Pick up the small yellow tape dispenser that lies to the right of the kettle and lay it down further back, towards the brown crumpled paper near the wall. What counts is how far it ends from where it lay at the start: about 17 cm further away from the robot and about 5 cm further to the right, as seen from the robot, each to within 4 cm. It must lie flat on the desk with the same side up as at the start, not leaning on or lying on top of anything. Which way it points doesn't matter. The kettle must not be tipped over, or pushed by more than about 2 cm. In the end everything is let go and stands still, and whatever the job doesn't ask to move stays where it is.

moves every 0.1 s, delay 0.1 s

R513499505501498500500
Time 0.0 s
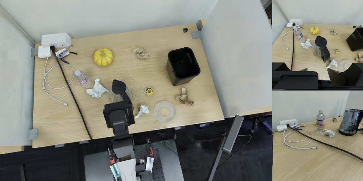C573 R481713283483569571598502522073

R526497509501496500500
R536497514501494500500
R535499517501492499500
R532505519499490499500
R519509514498490500500
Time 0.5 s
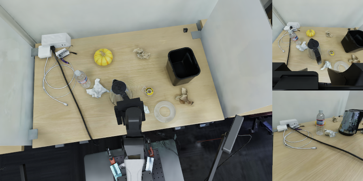C573 R494709287483566574598502521073

R519510516498490500500
R521509519499490500500
R530510524499491500500
R520512516498492500500
R517516518498492500500
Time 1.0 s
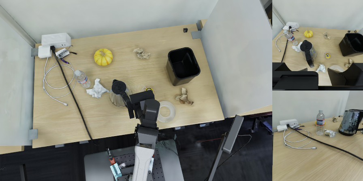C573 R506710295479565573596502527073

R518518522499492500500
R525521529499492501500
R518519521499494500500
R513525520499493500500
R510528522500493500500
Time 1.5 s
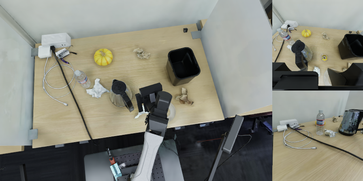C573 R514715303474565572595502532073

R514537527500493501500
R511534518497495501500
R505540512496495502500
R501544511498494501500
R500553511497494502500
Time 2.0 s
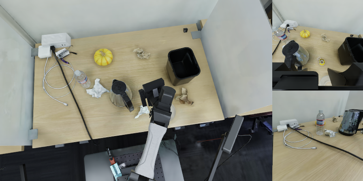C573 R518721313471561574593498538073

R499557503492495503500
R498556499491496503500
R498548498493497502500
R497544498494497502500
R496544496494497502500
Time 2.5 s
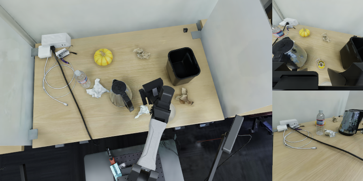C573 R518731317468560574591498541073

R495543495493497503500
R495541494493497503500
R495538495493497502500
R495538494493497502500
R495537494493497502500
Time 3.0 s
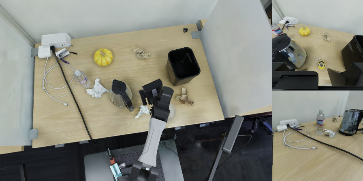C573 R518737318467559573590498543073

R495538494493497502500
R495535493493498502500
R496532492493498502500
R497530492493498503500
R497528493493498502500
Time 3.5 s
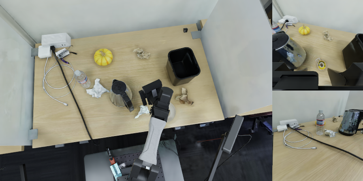C573 R518739318467559573590498543073

R496528493493498502500
R496528493493498502500
R497524493494499502500
R498515495496499501500
R499505497
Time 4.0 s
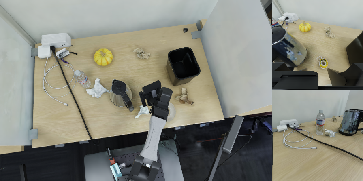C573 R518746317465563569590501545073

hold
hold
hold
R503502509501500501500
R506505518502499501500
R510510528503498501500
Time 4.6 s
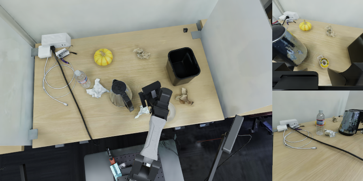C573 R517748317463563568589503546073

R514508537505497501500
R514506535507497500500
R513506529508497500500
R510505521507498500500
R508502515506499500500
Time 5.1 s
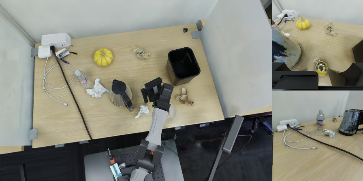C573 R519758325459562567587505549073

R507499512505500499500
R506500509504500499500
R505505506503500499500
R505506504
R504508502
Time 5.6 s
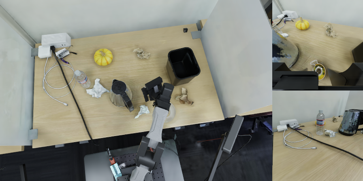C573 R520760329458559569586502550073

R504511501
R503511500
R503512500
R503511500
R503511501
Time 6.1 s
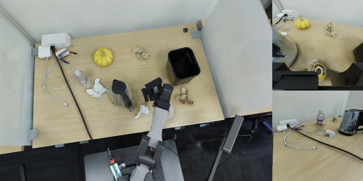C573 R520762329458559569586502551073

R503509500
R503507500
R503504501
R503503502
R503503502
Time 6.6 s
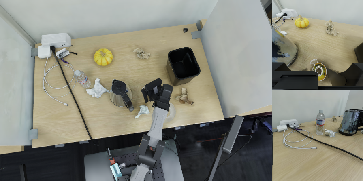C573 R520764328458559569586502551073

R503503501
R503501500
R502500500
hold
hold
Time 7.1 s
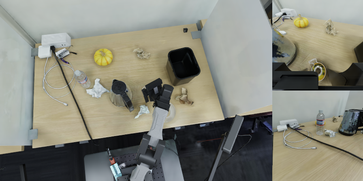C573 R521765329458559569586502550073

hold
R500500500500501500460
R500500500500501500460
R500500499499501500460
R500500499499501500460
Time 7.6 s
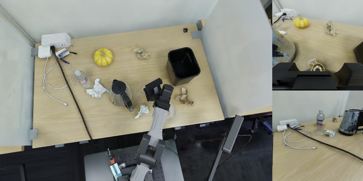C573 R521764329458558570586502550048

R500500499499501500460
R500500499499501500460
R500492502
R500483505
R501476519500506500490
R503469535502511499490
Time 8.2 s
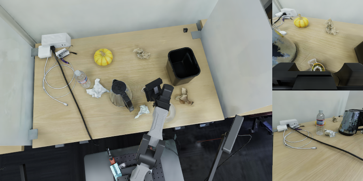C573 R521764328458560569587503550048

R504469539504512499490
R499474542503513499490
R498481545502515500490
R499486540501514500490
R500487541501515500490
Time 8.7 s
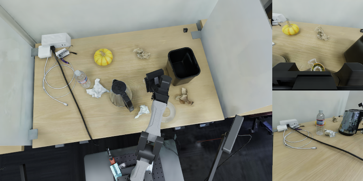C573 R523757342471560575594502535048

R501487544502516500490
R501486542503514499490
R499489542503515500490
R500491543503516500490
R500493540503514500490
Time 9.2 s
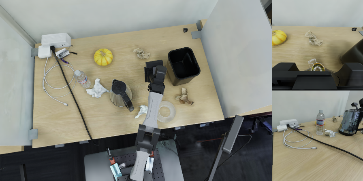C573 R524757357486561578599502516048

R499498533503514500490
R499500528503513499490
R498500524503512499490
R497499521503510499490
R496498515504506500490
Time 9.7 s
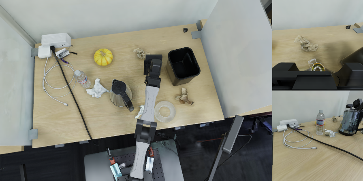C573 R525762367500562578600501500048

R496497511504503500490
R496497509504501500490
R495501507
R494503507
R493507505
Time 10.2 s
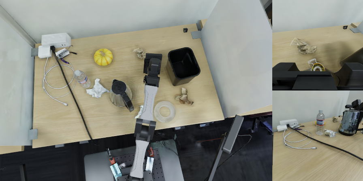C573 R526762369504560580600500495048

R493510504
R493508504
R493507502
R493504502
R493504502
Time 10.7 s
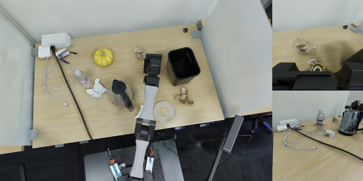C573 R526764370504560580600500495048

R493504502
R493502503
R493502502
R494503502
R495502502
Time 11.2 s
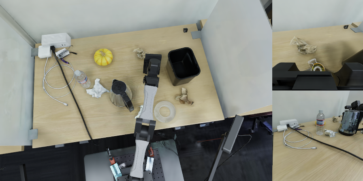C573 R525764370504560580600500495048

R498502501
hold
hold
R500501500500500500516
R500501500500500500516
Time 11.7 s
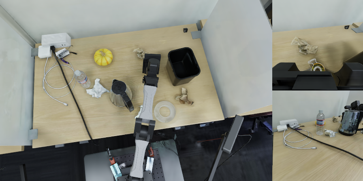C573 R524764371503559580600501496048

R500501500500500500515
hold
R501495501
R501494501
R501494501
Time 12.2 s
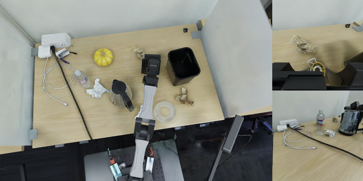C573 R524766370503560580600501496062

R500494501
R500483500
R500471500
R500458497
R500448497505500499500
R499454489503500499500
R498446486505500499500
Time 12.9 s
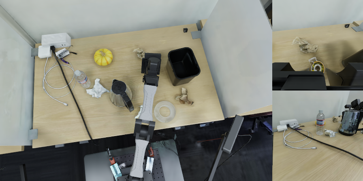C573 R524763368503564577600501495062

R498443484507500499500
R498449485507500499500
R498463485505500499500
R498477486
R498484486
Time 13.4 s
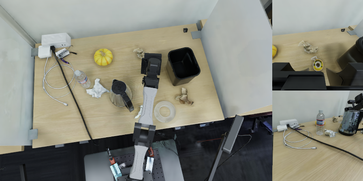C573 R523752363503561580600501496062

R498482487
R498476488
R498470490504500499500
R499469493505500499500
R499471495505500499500
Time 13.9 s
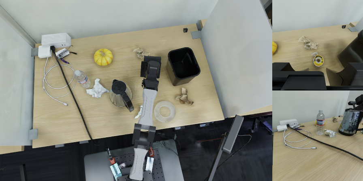C573 R522754359503563578600501495062

R499475496504499499500
R499478496503499499500
R499477496503500499500
R500477496503500499500
R500480496
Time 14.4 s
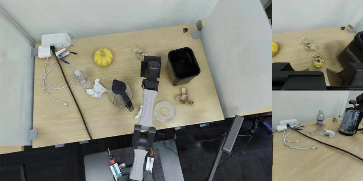C573 R522752359503561579600501496062

R499485497
R499495498
R500504499
R500508499
R500507500
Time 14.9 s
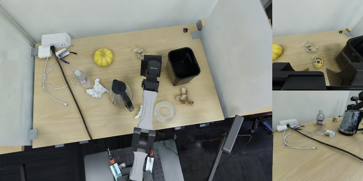C573 R522745359503559581600500496062

R500507500
R500506500
R500506500
R500506500
R500505501
R500504501
R500504501
R500503501
R500504501
R500503501
R500503501
R500503501
R500503501
R500503501
R501502501
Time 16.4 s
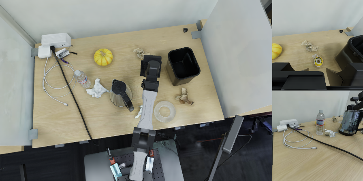C573 R522747358503559580600500496062

hold
R501498501
R501497501
R501497501
R500497501
